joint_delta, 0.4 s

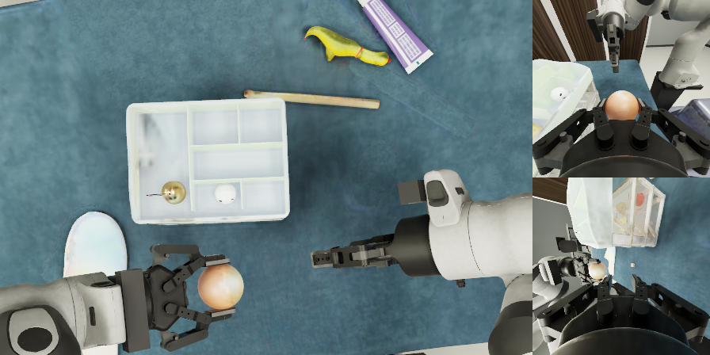R joints -108 80 85 -163 -44 136 -18, 331 -84 199, -5 80 -60, 1 -60 -80, 40. L joints -30 -19 32 -168 -69 125 101, 305 72 192, 3 -87 -49, -100 -2 -2, 57. Camera 375 2 998, 9 -1 -100, -10 -99 0

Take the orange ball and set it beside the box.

R581510504580507450399499 L573507541511633483477460
